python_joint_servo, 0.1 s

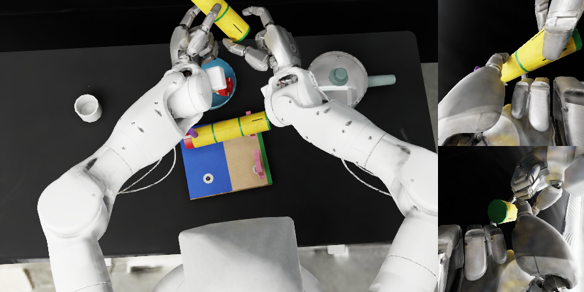R joints 93 -37 -10 81 -50 -42 -20, 659 -76 276, 58 71 -41, -78 63 -1, 70, tips -65 -51 201, -62 -133 200, -30 -76 98, -10 -80 92, 9 -86 81. L joints 87 -15 -1 61 31 -34 16, 696 -25 320, 61 -74 30, 62 21 -75, 45, tips -49 70 195, -50 126 196, -25 80 96, -5 82 91, 13 87 82. Camera 124 27 1283, 26 -3 -96, -11 -99 0
right.servo_j([1.621, -0.651, -0.171, 1.417, -0.873, -0.725, -0.345])
right.gripper.move(0.070)
right.move_thumb(-0.065, -0.051, 0.201)
right.move_index(-0.062, -0.133, 0.200)
right.move_middle(-0.030, -0.076, 0.098)
right.move_ring(-0.010, -0.080, 0.092)
right.move_little(0.009, -0.086, 0.081)
left.servo_j([1.526, -0.265, -0.012, 1.068, 0.543, -0.602, 0.282])
left.gripper.move(0.045)
left.move_thumb(-0.049, 0.070, 0.195)
left.move_index(-0.050, 0.126, 0.196)
left.move_middle(-0.025, 0.080, 0.096)
left.move_ring(-0.005, 0.082, 0.091)
left.move_little(0.013, 0.087, 0.082)

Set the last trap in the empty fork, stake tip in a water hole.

right.servo_j([1.616, -0.637, -0.169, 1.402, -0.870, -0.722, -0.342])
right.gripper.move(0.069)
left.gripper.move(0.037)
left.move_middle(-0.025, 0.080, 0.097)
